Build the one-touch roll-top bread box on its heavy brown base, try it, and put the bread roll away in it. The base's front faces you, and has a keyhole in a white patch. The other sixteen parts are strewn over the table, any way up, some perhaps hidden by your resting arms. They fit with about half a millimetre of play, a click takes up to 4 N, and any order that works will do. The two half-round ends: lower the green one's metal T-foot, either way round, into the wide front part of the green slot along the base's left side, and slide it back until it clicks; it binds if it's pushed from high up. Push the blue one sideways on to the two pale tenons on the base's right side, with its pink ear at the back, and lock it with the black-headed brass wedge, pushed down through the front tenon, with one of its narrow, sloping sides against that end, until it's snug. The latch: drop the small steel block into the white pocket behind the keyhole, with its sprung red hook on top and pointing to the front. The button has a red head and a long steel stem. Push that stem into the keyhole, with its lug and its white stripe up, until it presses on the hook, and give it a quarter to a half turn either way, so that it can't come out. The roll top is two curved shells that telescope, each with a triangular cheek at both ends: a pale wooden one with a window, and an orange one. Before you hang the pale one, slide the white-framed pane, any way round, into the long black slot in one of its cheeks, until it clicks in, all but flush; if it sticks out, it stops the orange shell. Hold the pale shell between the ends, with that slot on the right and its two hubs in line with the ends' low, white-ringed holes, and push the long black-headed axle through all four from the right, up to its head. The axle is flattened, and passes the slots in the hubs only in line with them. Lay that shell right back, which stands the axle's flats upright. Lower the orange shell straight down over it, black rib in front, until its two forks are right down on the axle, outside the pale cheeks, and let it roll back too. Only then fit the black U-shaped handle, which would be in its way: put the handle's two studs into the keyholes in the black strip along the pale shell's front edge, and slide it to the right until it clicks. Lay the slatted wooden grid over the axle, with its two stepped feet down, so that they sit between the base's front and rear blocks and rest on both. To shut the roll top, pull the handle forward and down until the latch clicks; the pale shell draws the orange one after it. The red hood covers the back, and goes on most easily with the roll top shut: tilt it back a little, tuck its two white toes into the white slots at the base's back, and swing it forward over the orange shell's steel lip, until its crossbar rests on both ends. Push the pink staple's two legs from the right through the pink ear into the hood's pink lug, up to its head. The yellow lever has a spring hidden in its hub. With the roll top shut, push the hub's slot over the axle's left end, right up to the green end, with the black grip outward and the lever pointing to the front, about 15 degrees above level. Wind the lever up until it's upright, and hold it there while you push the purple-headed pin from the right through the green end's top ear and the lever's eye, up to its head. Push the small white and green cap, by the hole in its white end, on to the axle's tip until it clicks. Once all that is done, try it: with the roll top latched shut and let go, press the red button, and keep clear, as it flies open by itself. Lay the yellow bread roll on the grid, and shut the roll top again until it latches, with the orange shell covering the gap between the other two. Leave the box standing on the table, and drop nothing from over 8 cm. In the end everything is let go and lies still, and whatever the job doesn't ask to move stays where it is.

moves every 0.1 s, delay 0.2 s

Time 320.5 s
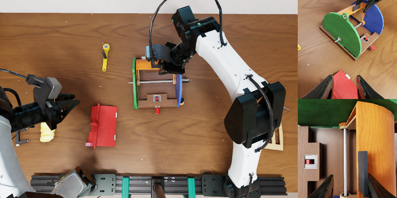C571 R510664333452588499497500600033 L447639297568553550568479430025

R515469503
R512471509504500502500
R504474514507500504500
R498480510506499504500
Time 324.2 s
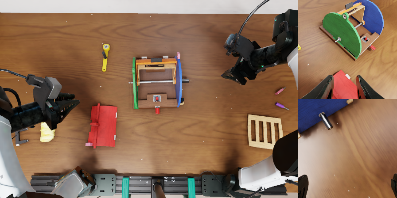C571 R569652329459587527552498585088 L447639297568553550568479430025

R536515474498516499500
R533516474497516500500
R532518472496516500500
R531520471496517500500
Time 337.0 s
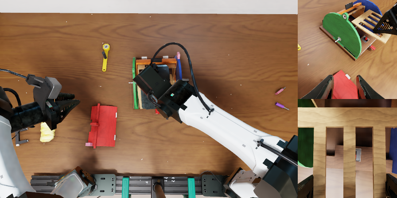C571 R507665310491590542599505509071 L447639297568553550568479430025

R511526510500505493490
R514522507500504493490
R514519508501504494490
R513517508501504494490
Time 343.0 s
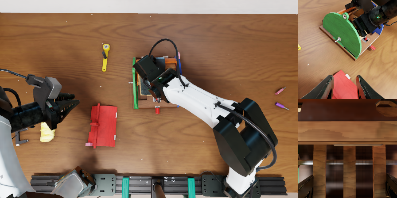C571 R507684328498590543600500503071 L447639297568553550568479430025

R503506496
R503505497
R502503498
R501502499
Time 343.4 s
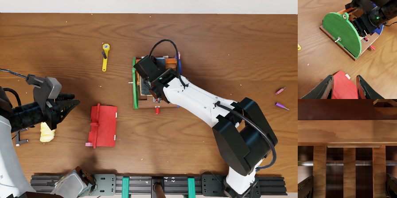C571 R508684328499590543600500503071 L447639297568553550568479430025

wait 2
R499501502
R499501505
R499500506
R497501504501499501490
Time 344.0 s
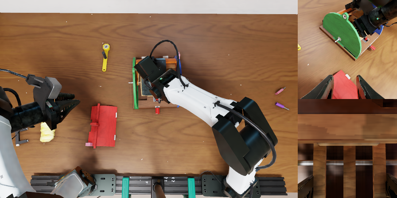C571 R508685328499590543600500503071 L447639297568553550568479430025

R496502503503499501490
R497503501503499500490
R498504499504499500490
R498504499504499500490
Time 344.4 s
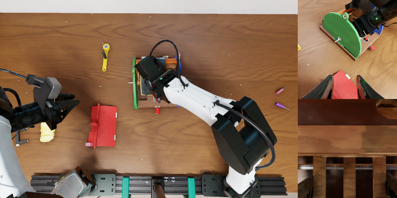C571 R508686329498590545600500504071 L447639297568553550568479430025

R498504499504499500490
R498503500
R498502500
R498502500
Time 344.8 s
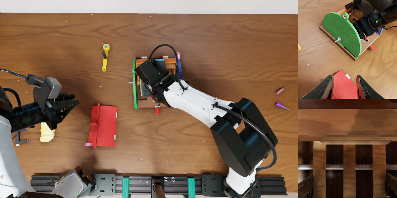C571 R508686329499587549600500504071 L447639297568553550568479430025

R498502500
R498502500
R498502500
R498502500
R498502500
R498502500
R498502500
R498502500
R498502500
R498502500
R498502500500499500514
R498502500500499500513
R499502499500499500509
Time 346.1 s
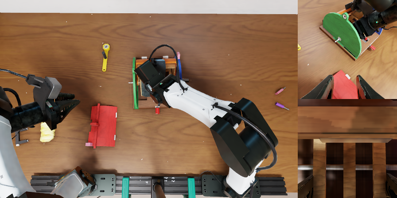C571 R508687329498587549600500504073 L447639297568553550568479430025

R499501498
hold
hold
hold
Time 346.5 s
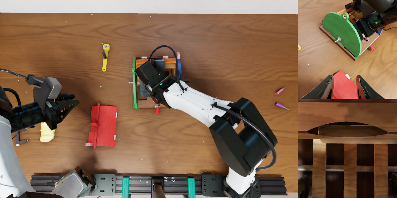C571 R508687329498587549600500504083 L447639297568553550568479430025

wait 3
R500493497 L488501501496496500500
R500488494 L477503502492492500500
R500477489 L468506504487487499500
R499465485 L466509504483485498500
R498452487503500503500 L470510502482485498540
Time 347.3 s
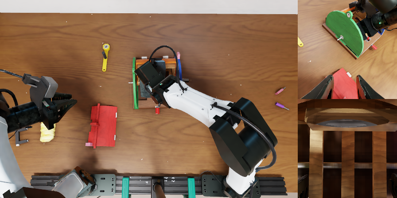C571 R508688328499588548600498504083 L443639297566555551571475434025

R497445492504500504500 L473511501482486497540
R496445499505501505500 L478509500485487498540
R497441503506501507500 L479509499486488497526
R501438502506500507500 L479508499486488498515
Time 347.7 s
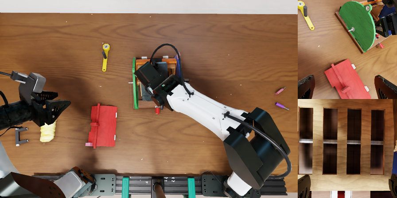C571 R510679321501590544600496506083 L435642298561561550578463450070

R505436501506499507500 L478509500486487498500
R509438500505498507500 L478510499485487497500
R516441499503497506500 L478510499485486497500
R520444498502495505500 L477510499486487498500
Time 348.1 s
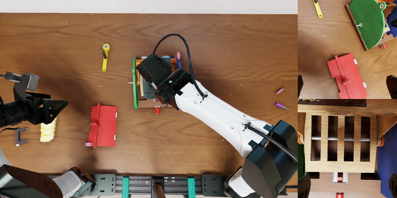C571 R511668319500590544600497506083 L431645298558565549581456462090

R522448496501493505500 L478510499486487498500
R525451493500491505500 L477510498486486498500
R527454491500490505500 L478510498486486498500
R528459490499488506500 L477510498487486498500
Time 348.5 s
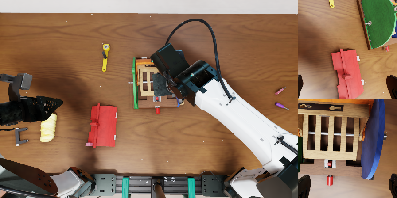C571 R520654316497591540600499510083 L425648298555570546583447482090

R529463488499486507500 L476510498487486498500
R530467486498485508500 L476511498487486498500
R529471483499483510500 L476511497486485499500
R529475482499481511500 L475512497486484499500
